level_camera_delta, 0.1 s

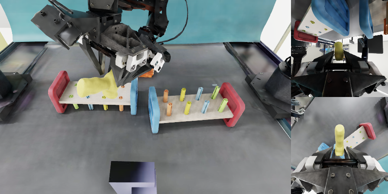R -75 232 306, -13 99 -2, -77 -9 63, 51. L -63 250 324, -51 59 -63, 80 5 -60, 37. Camera 398, 1 70 72, 100 -2 0

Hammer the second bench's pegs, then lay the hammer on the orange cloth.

R500509500500500498501 L500500500500500500463
